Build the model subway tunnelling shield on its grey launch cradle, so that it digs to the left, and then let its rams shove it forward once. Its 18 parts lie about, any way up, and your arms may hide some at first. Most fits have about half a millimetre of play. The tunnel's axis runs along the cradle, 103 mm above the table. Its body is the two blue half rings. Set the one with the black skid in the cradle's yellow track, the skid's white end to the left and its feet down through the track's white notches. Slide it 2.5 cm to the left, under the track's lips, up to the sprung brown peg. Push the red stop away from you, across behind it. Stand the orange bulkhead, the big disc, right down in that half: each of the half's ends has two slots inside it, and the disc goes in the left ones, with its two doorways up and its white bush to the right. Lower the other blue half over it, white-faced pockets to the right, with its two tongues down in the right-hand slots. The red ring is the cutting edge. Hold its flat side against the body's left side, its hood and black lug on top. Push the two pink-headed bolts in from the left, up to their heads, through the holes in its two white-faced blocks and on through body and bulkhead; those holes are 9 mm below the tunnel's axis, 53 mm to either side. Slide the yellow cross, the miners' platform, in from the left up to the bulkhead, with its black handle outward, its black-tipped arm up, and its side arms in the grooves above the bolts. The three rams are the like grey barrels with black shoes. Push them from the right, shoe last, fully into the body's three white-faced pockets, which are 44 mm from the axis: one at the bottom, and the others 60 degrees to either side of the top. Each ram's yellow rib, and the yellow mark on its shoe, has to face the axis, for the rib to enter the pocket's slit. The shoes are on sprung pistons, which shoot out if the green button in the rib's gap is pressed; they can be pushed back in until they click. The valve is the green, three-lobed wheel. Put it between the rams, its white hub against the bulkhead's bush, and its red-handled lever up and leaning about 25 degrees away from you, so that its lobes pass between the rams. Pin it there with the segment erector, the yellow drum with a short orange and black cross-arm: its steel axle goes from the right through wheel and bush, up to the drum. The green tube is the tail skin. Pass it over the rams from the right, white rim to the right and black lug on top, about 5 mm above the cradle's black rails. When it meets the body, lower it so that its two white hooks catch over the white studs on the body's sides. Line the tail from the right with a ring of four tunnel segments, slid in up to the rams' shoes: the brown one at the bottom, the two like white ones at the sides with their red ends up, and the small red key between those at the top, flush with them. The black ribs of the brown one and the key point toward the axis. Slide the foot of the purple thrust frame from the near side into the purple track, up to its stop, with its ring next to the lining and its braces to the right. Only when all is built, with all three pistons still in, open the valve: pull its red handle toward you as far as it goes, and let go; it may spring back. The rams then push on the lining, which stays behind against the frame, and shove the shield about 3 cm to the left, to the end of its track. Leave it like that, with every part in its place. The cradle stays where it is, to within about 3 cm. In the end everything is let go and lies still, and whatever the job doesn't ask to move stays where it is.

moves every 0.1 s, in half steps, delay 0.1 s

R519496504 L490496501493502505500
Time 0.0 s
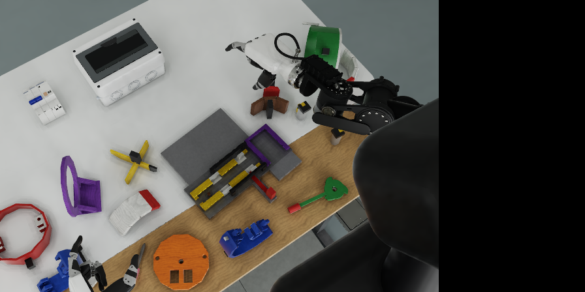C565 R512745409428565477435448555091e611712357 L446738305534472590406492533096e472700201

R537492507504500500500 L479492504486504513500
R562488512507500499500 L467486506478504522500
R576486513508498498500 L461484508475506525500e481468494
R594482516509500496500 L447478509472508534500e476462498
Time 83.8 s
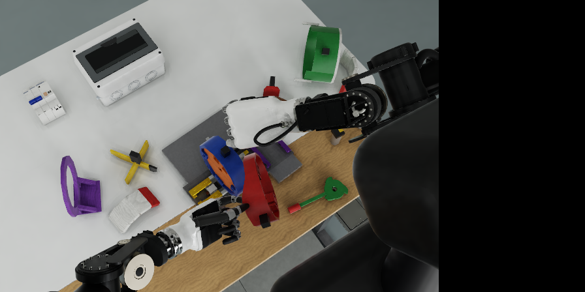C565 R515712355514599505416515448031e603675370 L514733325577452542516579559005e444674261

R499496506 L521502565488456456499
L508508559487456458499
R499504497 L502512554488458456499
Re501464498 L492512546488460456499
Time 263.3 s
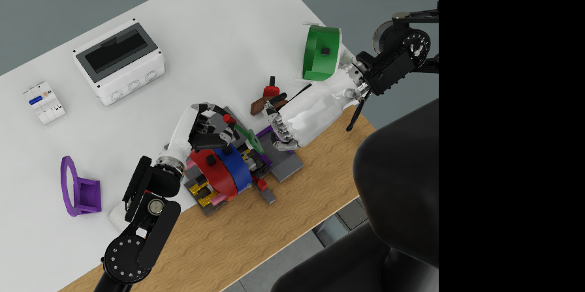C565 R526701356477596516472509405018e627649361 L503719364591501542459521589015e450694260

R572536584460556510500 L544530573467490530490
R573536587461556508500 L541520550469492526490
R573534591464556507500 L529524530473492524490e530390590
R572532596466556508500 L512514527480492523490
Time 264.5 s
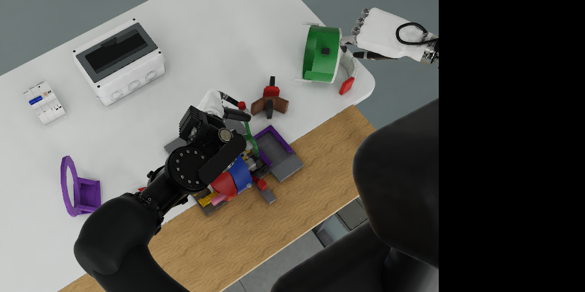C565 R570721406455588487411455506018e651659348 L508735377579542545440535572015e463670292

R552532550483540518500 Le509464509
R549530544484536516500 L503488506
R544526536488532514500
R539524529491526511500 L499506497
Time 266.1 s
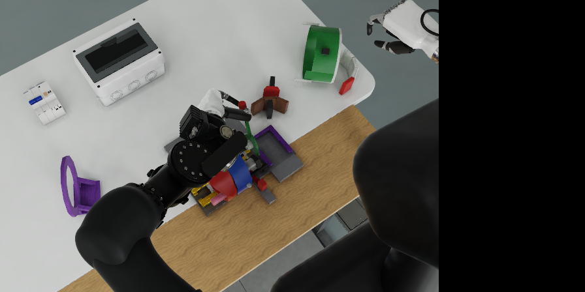C565 R584728419436577495430445545018e650662350 L509735377579542545440535572015e465664294

L496530500497494501490
L497530501497494501490
L497532501e515502511
L497530501499496502490e516500512
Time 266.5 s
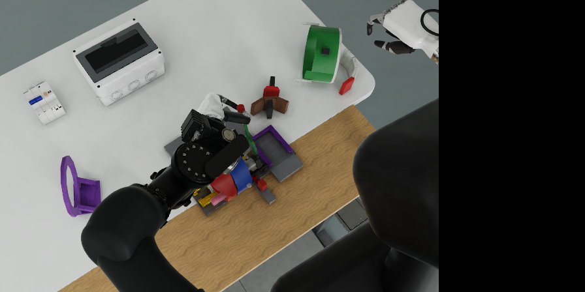C565 R584728419436577495430445545018e650662350 L508740377577543547438535570015e466667295

L500522504501496503490
L498524503501494503490
L494518499
L494510494
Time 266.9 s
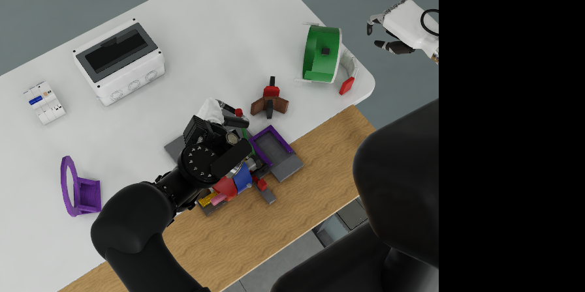C565 R584728419436577495430445545018e650662350 L507744377575544550435534568015e468667296

L491504492
L486502492
L485500494
L485502494
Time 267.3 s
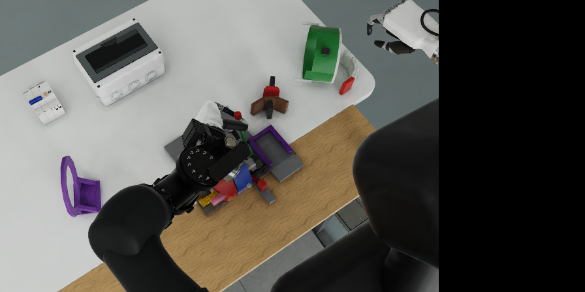C565 R584728419436577495430445545018e650662350 L506745376575544550435534568015e468668296

L485502494
L484502491e493488496
L486502492e495486497
L486496497
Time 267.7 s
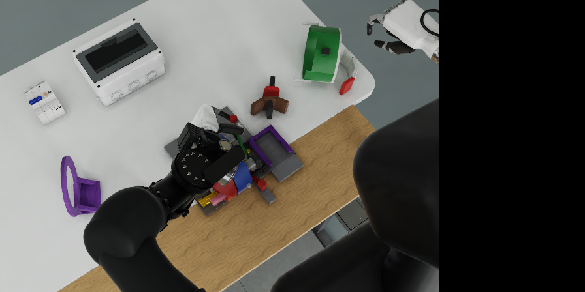C565 R584728419436577495430445545018e650662350 L504746374575544549435534568015e466667295

L489496499
L492498498
L496498500
L495500502
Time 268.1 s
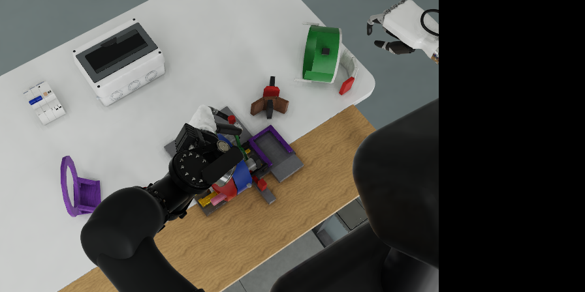C565 R584728419436577495430445545018e650662350 L503745374575544550435534568015e466666294

L495500502
L496500503
L497500501
hold
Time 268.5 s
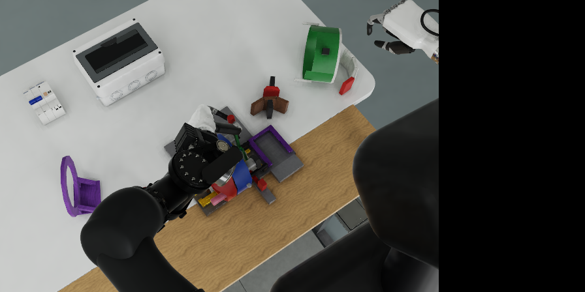C565 R584728419436577495430445545018e650662350 L503745374574544550435534568015e466666294

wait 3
L496500495
L491500492
L489500491
L489500491
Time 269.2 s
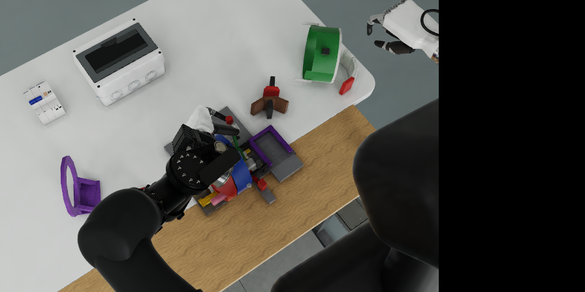C565 R584728419436577495430445545018e650662350 L502745373574544550434534567015e465665294

L489500491
L486502492
L491502495
L497502496
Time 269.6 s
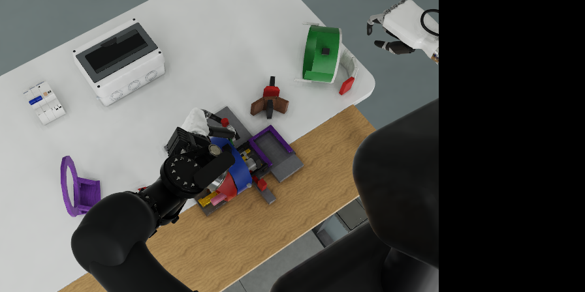C565 R584728419436577495430445545018e650662350 L500745372574544550434534568015e463665292

hold
hold
hold
hold
R501504498493504505514
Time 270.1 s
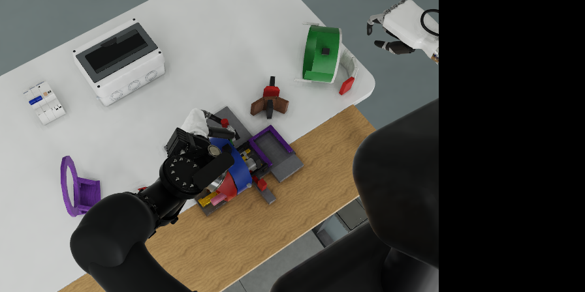C565 R584728419436577495430445545018e650662350 L500745372575544550435534568015e463665292

R503508495485510510514
R503512490477514517509
R504514489472516521500
R504518484466518527500
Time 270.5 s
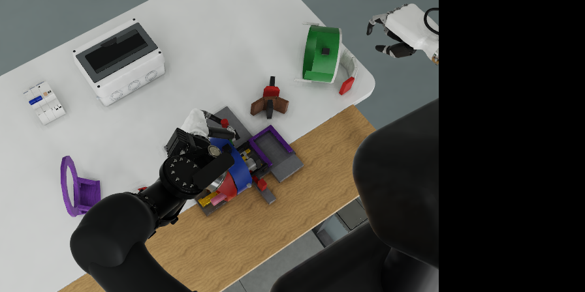C565 R585730418429570491439445557029e650662350 L500745372575544550435534568015e463665292

R505520480462520531500
R502522476458522534500
R500522475455524535500
R500520475454526536500
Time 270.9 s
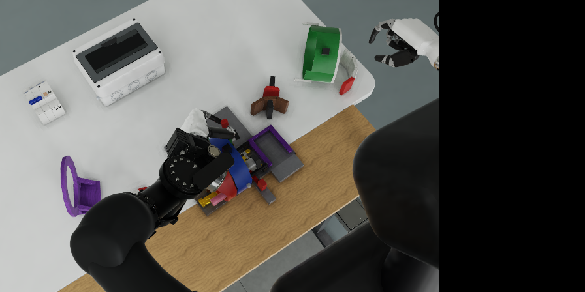C565 R585734414413548487463453580029e651662349 L500745372574544550435534568015e463665292

R500518475456526537500
R499518474458526538500
R499518474458526538500
R500520472457526536500
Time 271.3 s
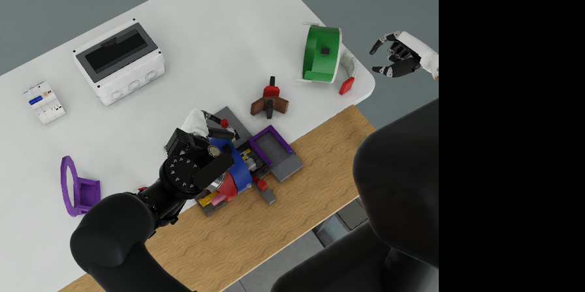C565 R585737409402518495491476597029e652662349 L500745372574544550435534568015e463665292

R501522473457526536500
R501524473456528537500
R502526471457528536500
R500528468457528536500
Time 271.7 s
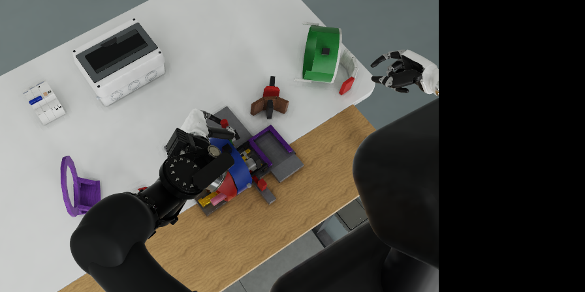C565 R585741404401492514514508599029e652663349 L500745372574544550434534567015e463665292

R501528469457530536500
R501530466455530535500
R501530466457530536500
R500530463457530536500e505518498
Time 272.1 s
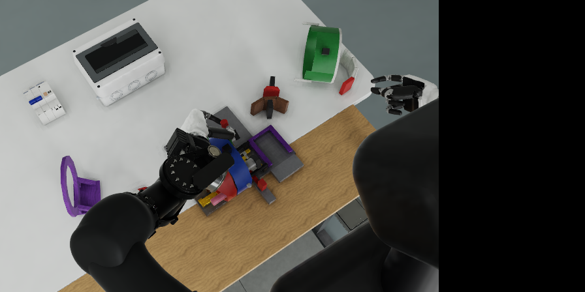C565 R585745398412475541528543586029e652665349 L500745372574544550434534567015e463665292

R501530462457530536500e505520498
R503532458455532535500
R502530460458532534500
R499526461460532535500
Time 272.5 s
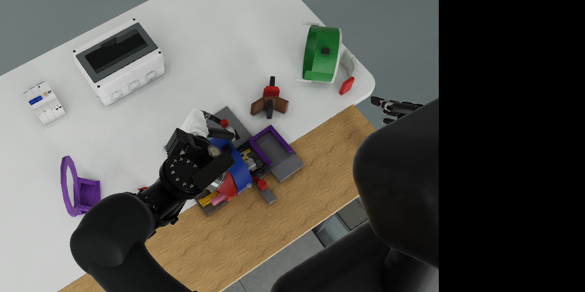C565 R586750392433471568530573561029e652668350 L500745372574544550434534567015e463665292

R500528459459534537500
R500526459459534537500
R499524461460534535500
R501522462460536535500
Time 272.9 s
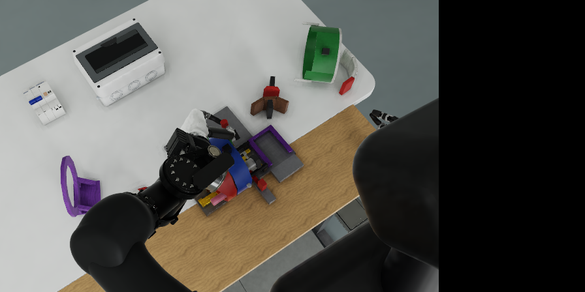C565 R587754386461479590520593531029e652672350 L500745372574544550434534567015e463665292

R501522462460536535500
R502522464463536534500
R501520466464538535500
R499520465462538536500
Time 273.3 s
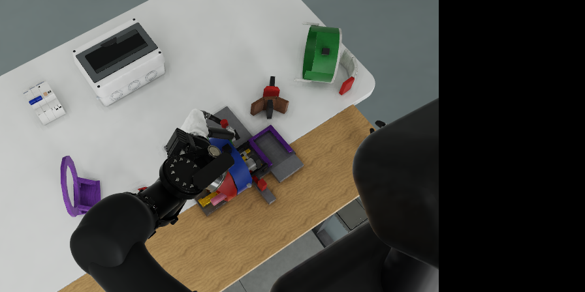C565 R588758380491499600499600501029e652676350 L500745372574544550434534567015e463665292

R499520465462538536500
R501520466464540535500
R501522466464540535500
R501522466465538533500
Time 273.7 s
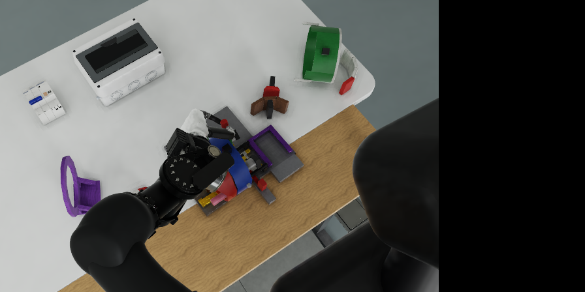C565 R589762375517526595471593480029e652681349 L499745372574544550434534567015e463665292

R501522469468536533500
R500522472470534529500
R500524475474532527500e517532466
R499524481477526524500e520532461
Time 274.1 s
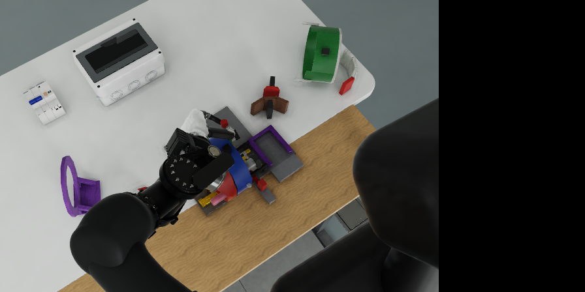C565 R590766370532551580445579472029e653687346 L499745372574544550434534567015e463665292

R508530482478524520500
R508534491483520514500
R504536497488514509500
R505526496493508505500
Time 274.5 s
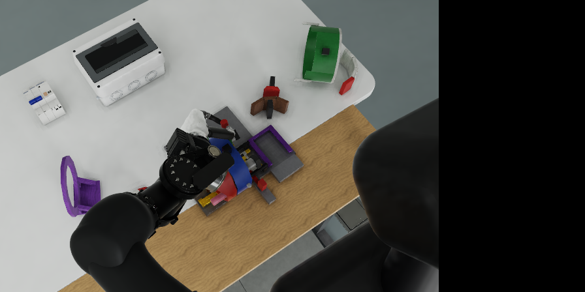C565 R591772368536564568431567472029e656692340 L499745372574544550434534567015e463665292

R503510495
R497502496
hold
hold
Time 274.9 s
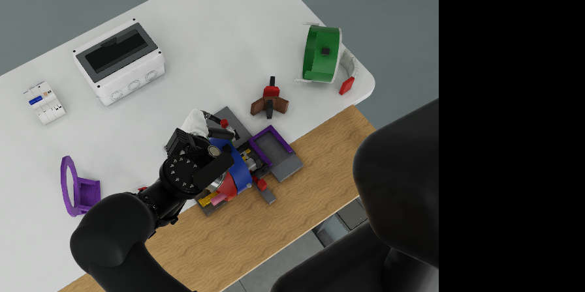C565 R591774368537566565430566473029e657695337 L499745372574544550434534567015e463665292

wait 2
R500512504
R502524508
R505530512
R505530512e504524472
R503524511e507522467
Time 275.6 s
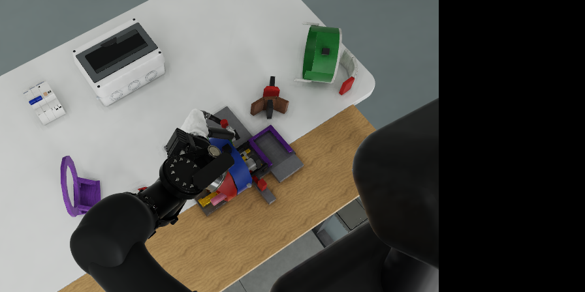C565 R592779369536566566430566472029e656697336 L499745372574544550434534567015e463665292

R508522502
R504512500
hold
hold
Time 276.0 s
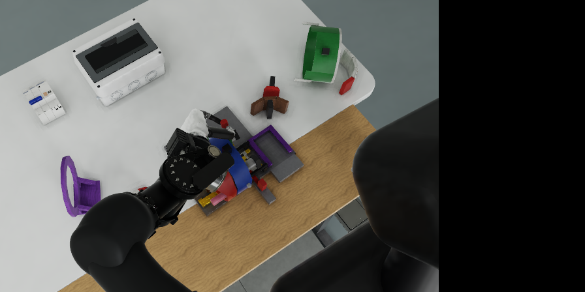C565 R593782370537566565430566473029e656700333 L499745372574544550434534567015e463665292

hold
R498500499500500500468
R500500500500500500468
R500500500500500500485
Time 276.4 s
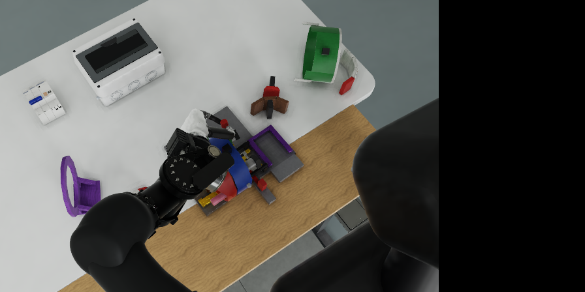C565 R593782370537566565430566473018e657700333 L499745372574544550434534567015e463665292

R500500500500500500485
R500500500500500500485
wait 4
R500480500
R500458500
R495444504509492496490
R489442508519482490490e516472493
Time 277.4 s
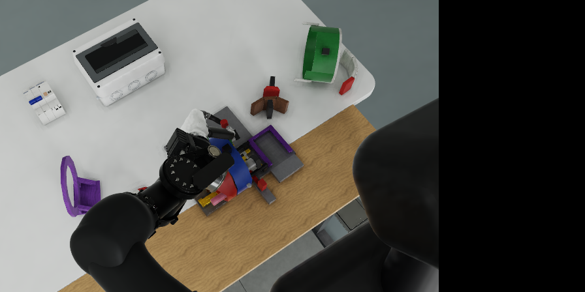C565 R592777370536566566430566473018e658697333 L499745372574544550434534567015e463665292

R479454513529474484490e509492489
R476468514536470481490
R470478517542468478490
R466482520547466478490
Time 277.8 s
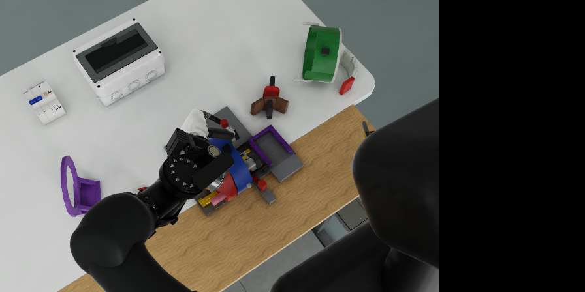C565 R588768373528544586444580477018e659695334 L499745372574544550434534567015e463665292

R461484520548468479490
R462486518549468477490
R459486516549470477490
R459484516549470477490
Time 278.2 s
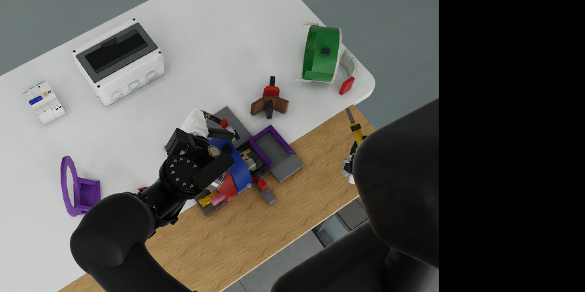C565 R580764376509507599463593497018e655699337 L499745372574544550434534567015e463665292

R457484515550470480490
R461484517551472478490
R461486517551474478490
R459486516553474479490
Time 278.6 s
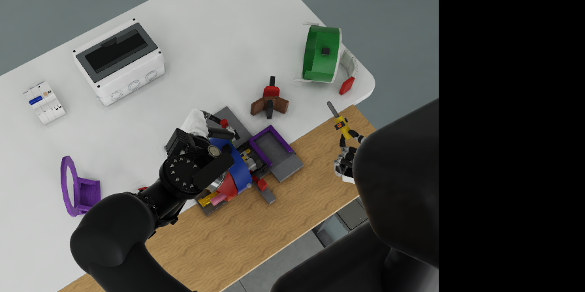C565 R572761379485470594476594526019e651703340 L499745372574544550434534567015e463665292

R458490513555476480490
R458492513555476480490
R459496511553476479490
R458496513555476480490
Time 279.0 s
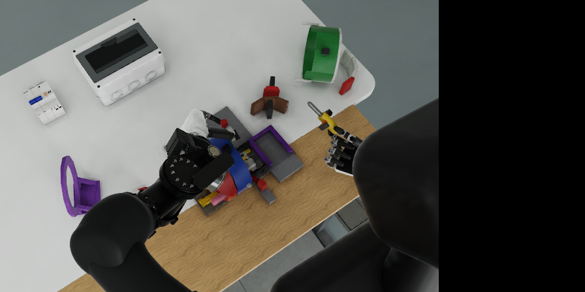C565 R564759381462441571482580557019e646707342 L499745372574544550434534567015e463665292

R457500511554476482490
R456502510555476483490
R454506509555474483490
R454506509554474482490e462526506
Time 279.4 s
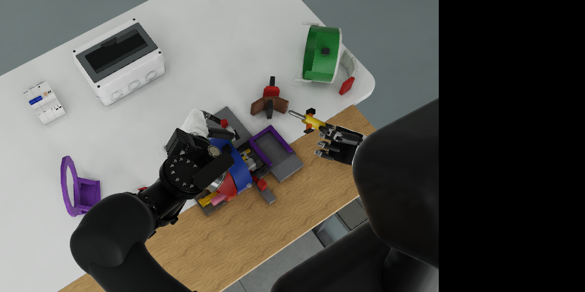C565 R555760382443426535478555581019e639711345 L499745372574544550434534567015e463665292

R454508509554474482490e462522506
R455510511554476482490
R455510511551474483490
R456510510549472482490
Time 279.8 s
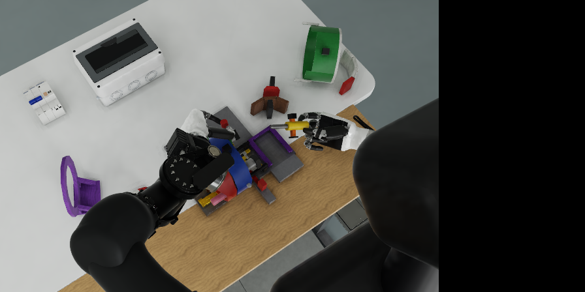C565 R547763383429430493467524591019e631715347 L499745372574544550434534567015e463665292

R458512506542474482490
R460510505538476485490e457508511
R460510498532478488490e461510504
R460510498526484490490
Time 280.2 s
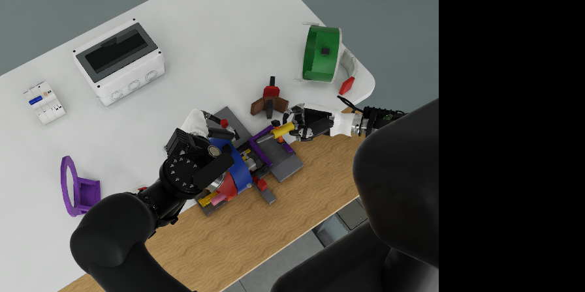C565 R540767383426447460451503587019e621716351 L499745372574544550434534567015e463665292

R457506487517486494490
R457502483511490497490
R473500487505494498490
R490500494
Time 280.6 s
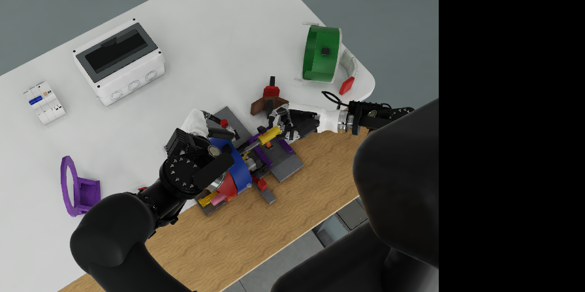C565 R532768381427455448444495583019e616716352 L499745372574544550434534567015e463665292

hold
hold
hold
hold
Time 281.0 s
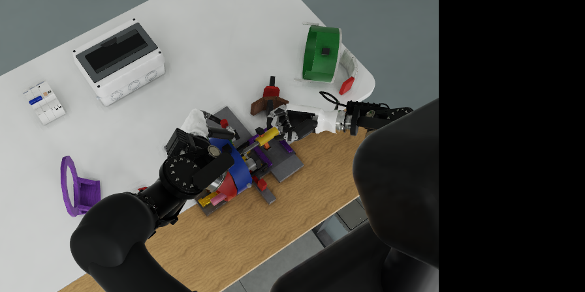C565 R532769381427456447443495582019e615716352 L499745372574544550434534567015e463665292

R491498492
R485498487
R479498484
R481498485499498497490
R486498488
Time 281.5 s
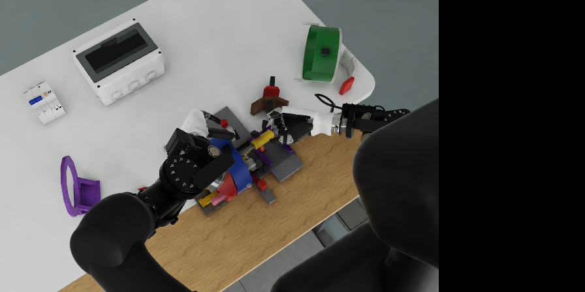C565 R528768378428456447443495582019e615716352 L499745372574544550434534567015e463665292

R491498495e503510490
R493500496e502512488
R492500493
R493500492
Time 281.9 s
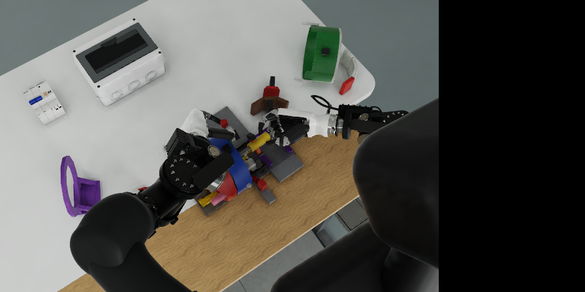C565 R527768377428457446442496581019e616717351 L500745372574544550434534567015e463665292

R491498492
R494498494
R497498496
hold
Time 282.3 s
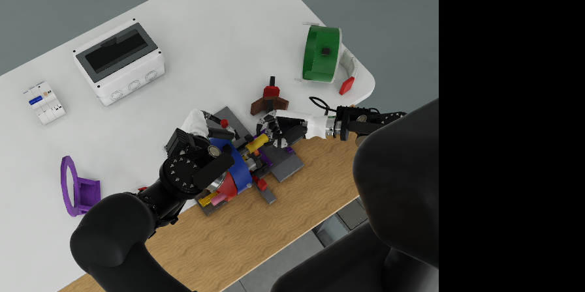C565 R526768376428457446442496581019e616718351 L500745372574544550434534567015e463665292

hold
R496498495499500502509
R495498493
R490498490
R486498488
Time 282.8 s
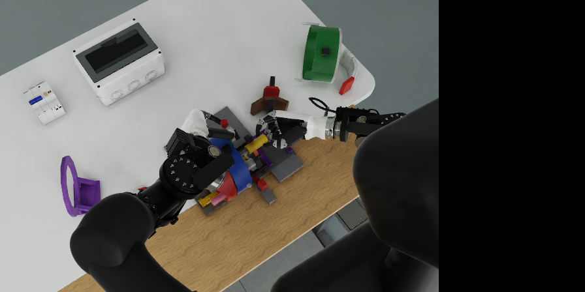C565 R525768376427457447442496582019e616718351 L500745372574544550435534567015e463665292

R485498487
R486498488
R491498492
R495500493
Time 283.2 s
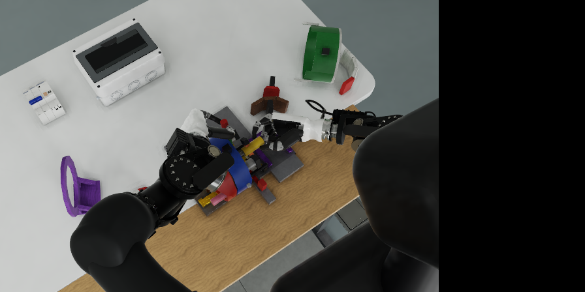C565 R523768374427457447443496582019e615718350 L499745372574544550434534567015e463665292

R495500493e499508493
R496500495
R497500494
R497500494
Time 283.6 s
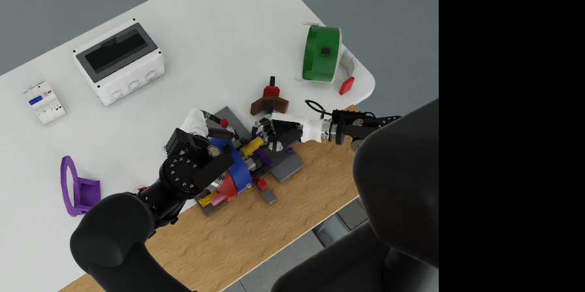C565 R523768374427456447443496582019e615719349 L499745372574544550434534567015e463665292

R497500496
R497500496
R497500496
hold
hold
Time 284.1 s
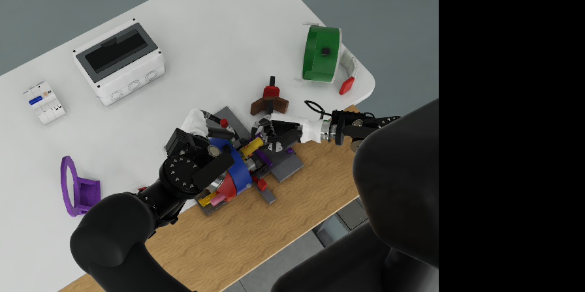C565 R522768374428456447443496582019e615719349 L499745372574544550434534567015e463665292

hold
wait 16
R498500499
R497500498
R491500492
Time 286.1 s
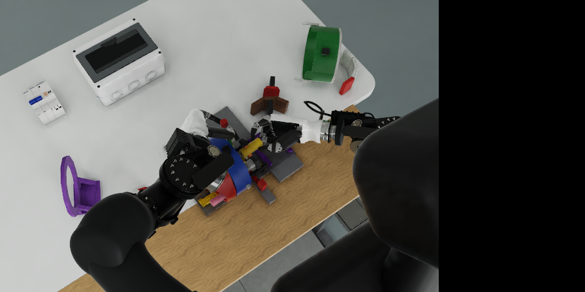C565 R522768374428456447442496582019e615719349 L499745372574544550434534567015e463665292

R485500489
R483500486
R483498486
R487498490
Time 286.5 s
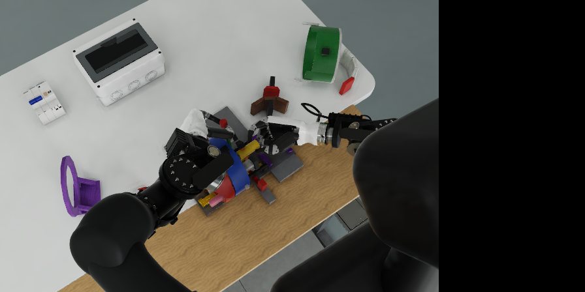C565 R520768372427457447443496582019e614720349 L499745372574545550434534567015e463665292

R492496493
R495496497 L503498502
R497494498 L503498502
R497494498 L503498502
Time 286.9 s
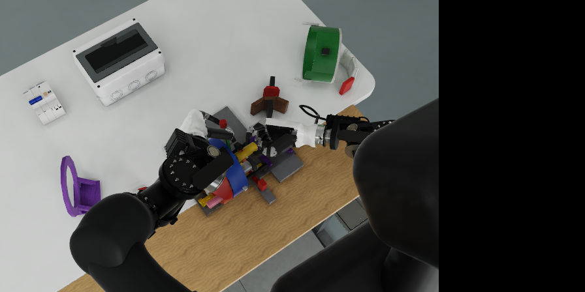C565 R519769371427457447442496582019e614720349 L499745372574545550434534567015e463665292

R497494498 L503498502
R497494501 L503498502
R497494501 L503498502
R497494501 L503498502
R497494501 L503498502
R497494501
R497494501
R497494501
R498494499
R500494500
R499494497
R499494497
R497494498
R497496498
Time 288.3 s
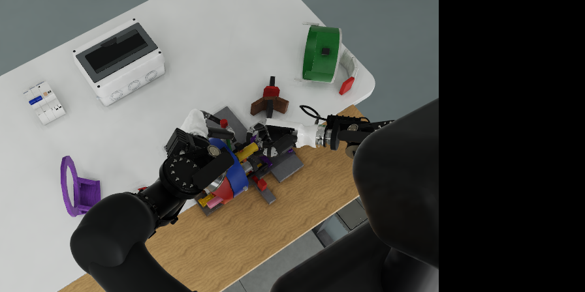C565 R520769371427457447443496582019e615720348 L499745372574545550434534567015e463665292

R494496499
R493496501
R494494499
R496492500
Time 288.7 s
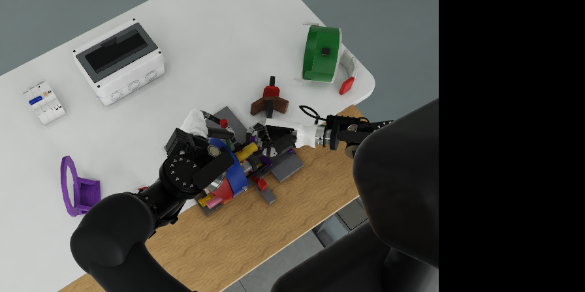C565 R519769371427457447443496582019e614720348 L499745372574545550434534567015e463665292

R497490498
R497490496
R497494496e503508490
R496496495e500510488
